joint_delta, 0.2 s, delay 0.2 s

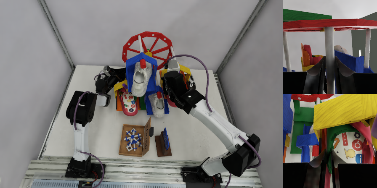R joints 38 86 84 -30 30 10, 382 -107 289, 89 6 -45, 13 -98 12, 7. L joints -10 126 67 82 30 -117, 513 114 251, 71 -61 35, -8 42 90, 14. Camera -127 33 931, 57 0 -82, 3 -100 3

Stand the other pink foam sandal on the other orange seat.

R484510508521467496493 L494523492495508521486
